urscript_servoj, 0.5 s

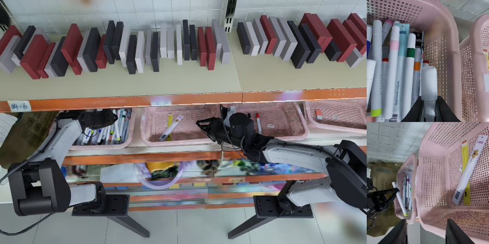R joints 47 77 34 23 -6 73, 264 -38 167, 55 76 -34, 1 -41 -91, 33. L joints 6 71 47 -31 21 -12, 322 323 132, 57 -31 -76, 7 -91 41, 11. Camera -178 20 867, 55 1 -84, 1 -100 -1
servoj([0.8286, 1.3480, 0.5988, 0.4021, -0.1046, 1.2796]) # right
rq_move(169) # right
servoj([0.1042, 1.2470, 0.8286, -0.5387, 0.3705, -0.2173]) # left
rq_move(226) # left

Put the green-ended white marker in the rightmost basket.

servoj([0.8286, 1.3480, 0.5988, 0.3993, -0.1046, 1.2795]) # right
rq_move(167) # right
servoj([0.0938, 1.2470, 0.8292, -0.5244, 0.4409, -0.2813]) # left
rq_move(255) # left
